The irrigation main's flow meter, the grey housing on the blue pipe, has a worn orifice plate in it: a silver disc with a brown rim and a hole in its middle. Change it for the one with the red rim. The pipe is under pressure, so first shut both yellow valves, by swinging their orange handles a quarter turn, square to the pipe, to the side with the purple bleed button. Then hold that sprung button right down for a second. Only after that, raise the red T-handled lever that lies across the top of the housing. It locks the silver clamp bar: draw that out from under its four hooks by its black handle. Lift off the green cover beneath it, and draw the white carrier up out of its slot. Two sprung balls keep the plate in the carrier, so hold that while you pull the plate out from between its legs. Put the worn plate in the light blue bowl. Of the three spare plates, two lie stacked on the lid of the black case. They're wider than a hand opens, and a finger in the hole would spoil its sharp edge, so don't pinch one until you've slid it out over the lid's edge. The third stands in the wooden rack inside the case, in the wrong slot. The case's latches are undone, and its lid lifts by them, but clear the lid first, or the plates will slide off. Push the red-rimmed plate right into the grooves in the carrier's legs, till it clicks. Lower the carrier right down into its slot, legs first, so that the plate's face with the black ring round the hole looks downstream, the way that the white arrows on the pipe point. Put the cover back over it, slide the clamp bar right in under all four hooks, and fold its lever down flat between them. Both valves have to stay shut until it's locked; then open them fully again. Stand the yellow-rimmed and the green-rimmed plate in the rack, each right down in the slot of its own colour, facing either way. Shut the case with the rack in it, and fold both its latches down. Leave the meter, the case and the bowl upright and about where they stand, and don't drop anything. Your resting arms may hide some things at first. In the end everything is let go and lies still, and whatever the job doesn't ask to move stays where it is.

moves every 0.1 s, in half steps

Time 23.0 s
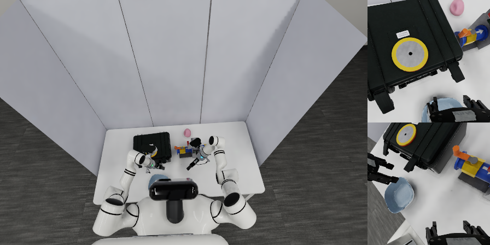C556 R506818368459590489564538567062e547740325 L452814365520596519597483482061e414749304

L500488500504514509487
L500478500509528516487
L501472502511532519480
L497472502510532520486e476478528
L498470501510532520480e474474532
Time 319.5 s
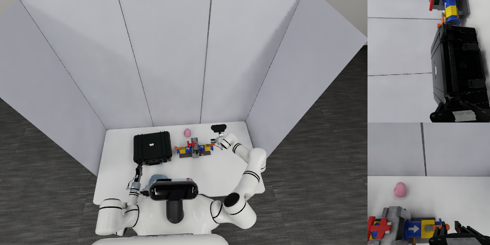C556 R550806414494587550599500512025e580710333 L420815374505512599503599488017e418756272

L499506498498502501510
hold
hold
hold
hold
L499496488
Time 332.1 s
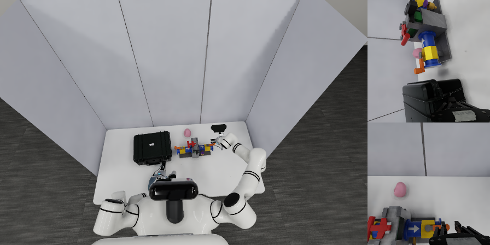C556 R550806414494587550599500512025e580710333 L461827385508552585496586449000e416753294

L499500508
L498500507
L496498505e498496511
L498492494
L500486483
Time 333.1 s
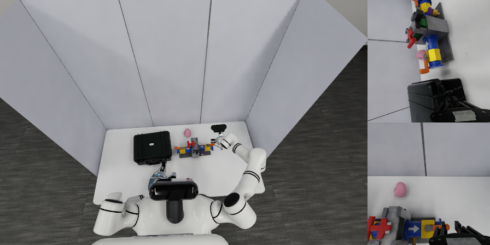C556 R550806414494587550599500512025e580710333 L462821381508551586495586449011e411753293

L492476493498498501511
L492474496500498500516
L489474495500500500511
L491474494500500500516
L489476495500498500511
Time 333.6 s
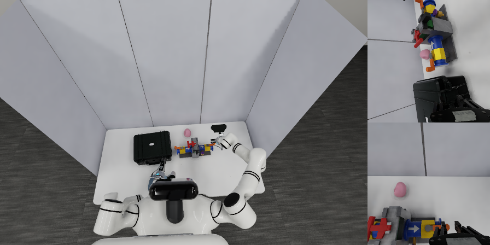C556 R550806414494587550599500512025e580710333 L461814379508551586495586449035e408752292

L493486498500498500506
L494498499
L497502500
hold
hold
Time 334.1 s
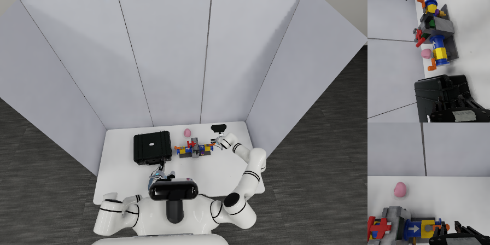C556 R550806414494587550599500512025e580710333 L460813379508551586496586449039e407751292

hold
hold
hold
hold
hold
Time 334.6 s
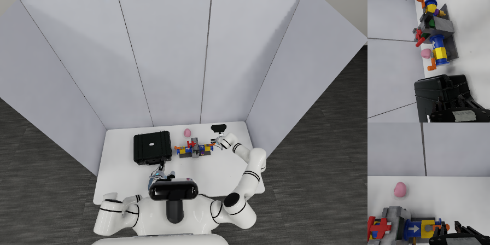C556 R550806414494587550599500512025e580710333 L460813379507551586496586449039e407751292

hold
hold
hold
hold
hold
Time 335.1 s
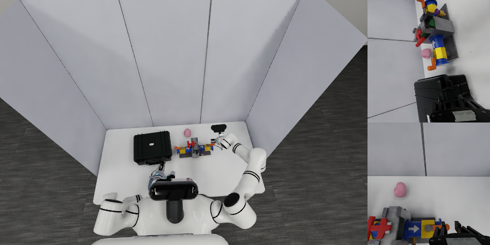C556 R550806414494587550599500512025e580710333 L460813379507551586496586449039e407751292

done
